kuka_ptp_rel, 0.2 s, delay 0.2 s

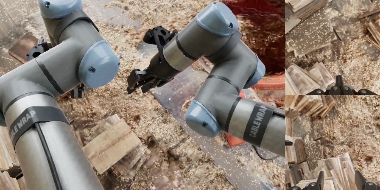R joints -38 -112 -92 -41 116 44, 449 278 209, -11 58 -81, 20 -79 -59, 53. L joints -59 -93 -101 -80 102 -61, 455 447 205, -17 14 -98, 99 2 -16, 0. Camera 194 281 811, 37 -3 -93, -9 -100 0

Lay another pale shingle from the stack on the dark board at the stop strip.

R: PTP_REL {A1 0.02, A2 -0.21, A3 -0.03, A4 1.23, A5 -0.73, A6 1.94}
R: GRIP(52.0)
L: PTP_REL {A1 -0.35, A2 -0.87, A3 0.88, A4 0.32, A5 0.15, A6 0.43}
